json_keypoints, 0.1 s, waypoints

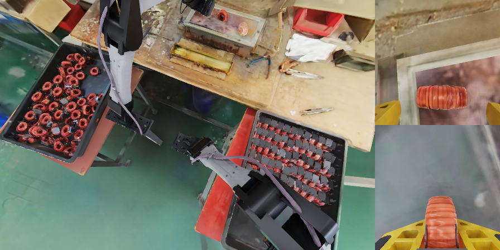R -183 -544 7, 0 0 -100, -90 44 1, 19. L 579 63 145, 67 -14 -72, -21 -98 0, 75. Camera -77 -168 654, 23 12 -96, 41 -91 -1
{"right": {"points": [-182.1, -544.2, 126.6, -165.0, -552.2, 6.5, -200.1, -535.1, 6.8]}, "left": {"points": [498.4, 80.1, 232.3, 569.2, 16.3, 145.2, 589.4, 109.6, 145.6]}}

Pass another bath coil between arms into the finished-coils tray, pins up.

{"right": {"points": [-181.3, -545.0, 115.8, -172.0, -546.5, -4.2, -190.0, -537.8, -4.1]}, "left": {"points": [511.4, 79.1, 218.1, 582.6, 15.1, 131.3, 602.8, 108.7, 131.6]}}
